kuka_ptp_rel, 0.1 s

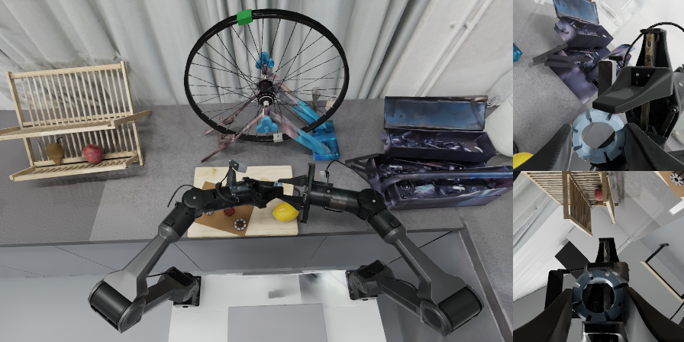R joints 24 60 -47 88 47 41, 199 -21 257, 31 94 -15, -71 13 -69, 37. L joints -33 65 -55 -77 42 43, 201 -5 255, 26 -94 -24, -69 -35 64, 36. Camera -125 47 904, 51 0 -86, -3 -100 -2

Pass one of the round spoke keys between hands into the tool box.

R: PTP_REL {A1 0.16, A2 0.00, A3 -0.17, A4 -0.21, A5 0.27, A6 0.22}
R: GRIP(0.0)
L: GRIP(49.0)
